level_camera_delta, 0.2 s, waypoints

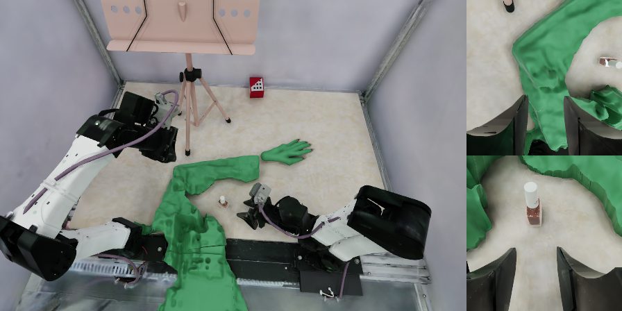R 42 807 291, -84 29 46, 49 3 87, 43. L -187 644 402, 35 82 45, 88 -13 -45, 38. Camera 860, 1 85 52, 100 -1 0

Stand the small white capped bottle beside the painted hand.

R481480508507494508499 L503491500501505503499
